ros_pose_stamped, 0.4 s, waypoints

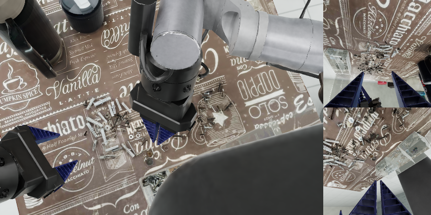R 231 18 115, -37 20 -91, -68 -72 12, 9. L 255 192 136, 16 -44 -88, 94 34 0, 59. Camera 142 35 896, 18 -5 -98, -27 -96 0
right_pose: {position: {x: 0.2315, y: 0.0179, z: 0.1155}, orientation: {x: -0.902, y: 0.372, z: 0.216, w: 0.023}}
right_gripper: {position: 0.0093}
left_pose: {position: {x: 0.2553, y: 0.1921, z: 0.1363}, orientation: {x: 0.558, y: 0.794, z: -0.140, w: 0.196}}
left_gripper: {position: 0.0589}

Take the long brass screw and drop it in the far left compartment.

finished: true
